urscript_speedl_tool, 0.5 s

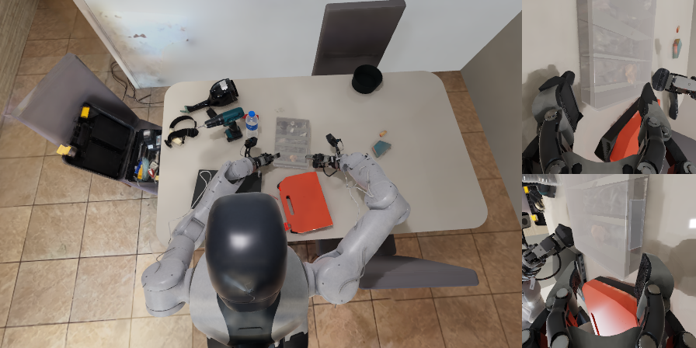R 235 1173 474, -72 60 35, 62 79 -6, 66. L 52 1175 490, 69 54 48, 64 -76 -6, 67. Camera 1241, -1 95 32, 100 1 0

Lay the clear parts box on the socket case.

speedl(in_tool([-0.019, 0.013, 0.043, 0.00, -0.02, -0.01]), a=5) # right
rq_move(115) # right
speedl(in_tool([-0.031, -0.010, 0.035, -0.01, -0.01, 0.01]), a=5) # left
rq_move(116) # left
